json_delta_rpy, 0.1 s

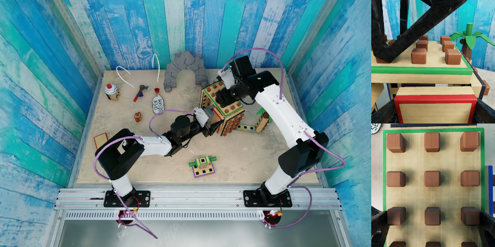R 371 -122 250, 43 28 -86, 53 -85 -1, 77. L 304 -90 202, 52 -86 -2, -86 -52 -1, 63. Camera -152 25 943, 49 2 -87, 0 -100 -2

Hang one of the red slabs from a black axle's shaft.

{"right": {"position": {"x": 0.3, "y": 0.2, "z": 0.8}, "rotation": {"roll": 0.1, "pitch": -0.2, "yaw": -0.1}, "grip": 0.40}, "left": {"position": {"x": 0.0, "y": -0.7, "z": 1.9}, "rotation": {"roll": -0.2, "pitch": -0.1, "yaw": -0.1}, "grip": 0.32}}
